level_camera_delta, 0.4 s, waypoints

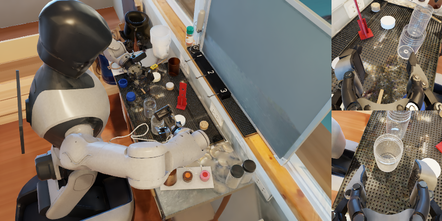R -11 969 683, -49 50 72, 81 -4 58, 73. L -95 954 932, 70 29 -65, -68 -1 -74, 70. Camera 1082, 0 78 62, 100 0 0

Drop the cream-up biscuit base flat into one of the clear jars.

R500500500499500499501 L522447574531488544499
